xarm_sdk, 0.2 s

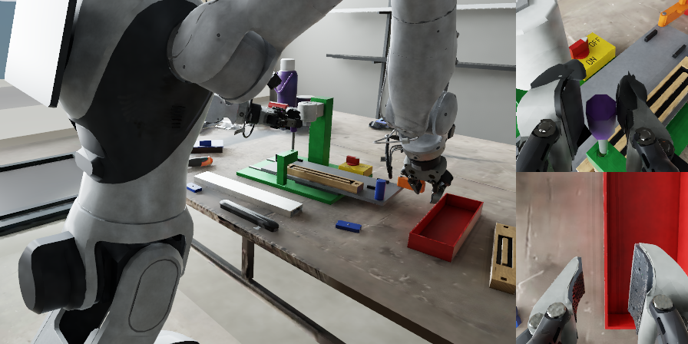R 425 -407 105, 57 7 -82, 12 -99 0, 31. L 441 -11 190, 77 -60 -20, -62 -79 -1, 19. Camera -370 -711 445, 64 68 -36, 73 -68 0
right.set_servo_cartesian([425.2, -407.2, 105.1, -179.9, -35.1, 7.0])
right.set_gripper_position(222)
left.set_servo_cartesian([440.6, -11.2, 189.6, -176.3, -78.2, -41.7])
left.set_gripper_position(136)

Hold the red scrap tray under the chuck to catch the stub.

right.set_servo_cartesian([425.2, -407.2, 105.1, -179.8, -35.2, 7.0])
right.set_gripper_position(212)
left.set_servo_cartesian([441.2, -10.3, 183.5, -176.7, -78.1, -41.2])
left.set_gripper_position(125)
